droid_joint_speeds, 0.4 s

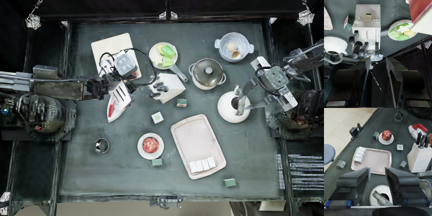R joints -22 -42 36 38 67 -57, -24 -201 284, -35 63 -69, 87 49 0, 25. L joints -2 -21 37 36 42 -54, 73 112 203, 37 -58 -73, 85 53 1, 24. Camera -196 25 925, 24 1 -97, -1 -100 -1

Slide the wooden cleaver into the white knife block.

[0.00, 0.00, 0.00, 0.00, 0.00, 0.00, 0.59, -0.09, -0.11, 0.03, 0.01, 0.11, -0.04, 0.61]
